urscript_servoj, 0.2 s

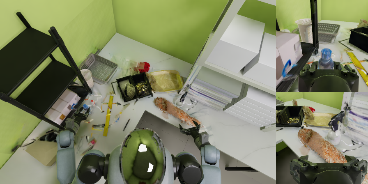R joints -118 70 71 135 26 -29 -30, 298 -342 113, 78 20 -59, 25 -97 1, 103. L joints 98 -63 -64 -117 -28 27 28, 408 404 94, 86 -17 -47, -19 -98 0, 45. Camera -4 18 1211, 44 -1 -90, 1 -100 1
servoj([-2.0524, 1.2176, 1.2326, 2.3480, 0.4565, -0.5093, -0.5233]) # right
rq_move(0) # right
servoj([1.7109, -1.1002, -1.1228, -2.0428, -0.4863, 0.4735, 0.4848]) # left
rq_move(145) # left

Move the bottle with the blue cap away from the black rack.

servoj([1.7115, -1.0993, -1.1241, -2.0476, -0.4874, 0.4774, 0.4853]) # left
rq_move(175) # left
